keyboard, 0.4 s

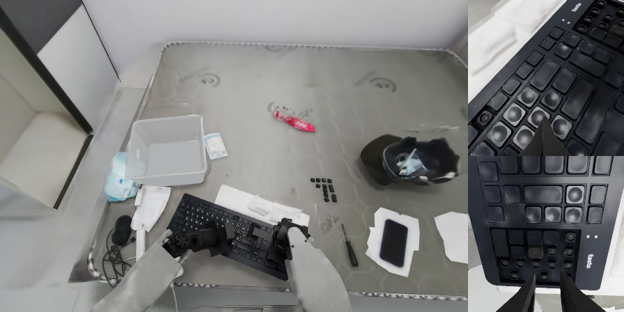R 141 740 166, 5 99 10, 35 -11 93, 22. L 5 785 217, 80 53 27, 24 14 -96, 0. Base. Camera 925, 0 83 56, 100 0 0

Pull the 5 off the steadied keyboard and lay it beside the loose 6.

R> a5 f12 s10 k1 q1 x1
